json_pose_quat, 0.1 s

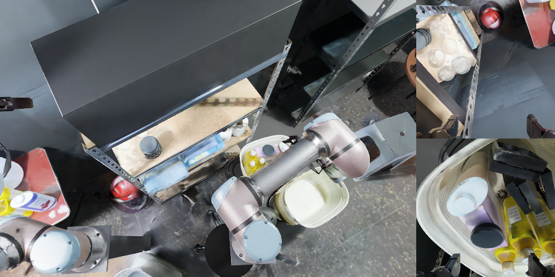R 495 -614 -423, 18 61 -77, -96 28 0, 87. L 379 363 436, 50 0 -87, -1 100 0, 88. Camera 14 -145 1057, 36 -2 -93, -5 -100 0
{"right": {"position": [0.495, -0.614, -0.423], "rotation": [0.273, -0.564, 0.752, 0.202], "gripper": 0.087}, "left": {"position": [0.379, 0.363, 0.436], "rotation": [0.256, -0.004, 0.967, 0.001], "gripper": 0.088}}

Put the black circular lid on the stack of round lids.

{"right": {"position": [0.499, -0.605, -0.437], "rotation": [0.273, -0.564, 0.752, 0.203]}}
